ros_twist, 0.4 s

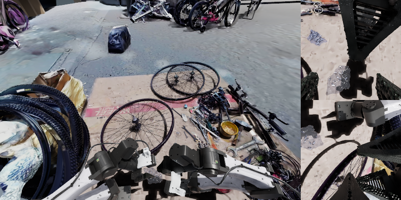R 45 -31 263, 12 69 -71, 3 71 70, 0. L 57 6 253, -4 -74 -67, -100 -1 7, 74. Camera -119 8 894, 69 -5 -72, -9 -100 -2

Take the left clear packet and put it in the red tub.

right_twist: {linear: {x: 0.000, y: 0.000, z: 0.000}, angular: {x: 0.00, y: 0.00, z: 0.00}}
right_gripper: {position: 0.000}
left_twist: {linear: {x: 0.000, y: 0.000, z: 0.000}, angular: {x: 0.00, y: 0.00, z: 0.00}}
left_gripper: {position: 0.073}
